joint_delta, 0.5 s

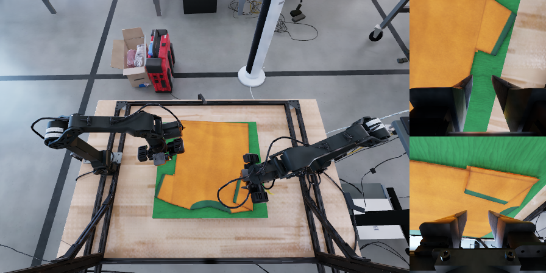R joints 18 80 56 -38 6 10, -88 -136 142, -4 49 -87, -99 -11 -1, 36. L joints 9 88 68 -65 12 89, 13 176 136, -19 -12 -97, -18 98 -9, 35. Camera -259 9 931, 42 1 -91, 0 -100 -1

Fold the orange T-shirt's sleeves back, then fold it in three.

R547536536488518532501 L454501505481477516501
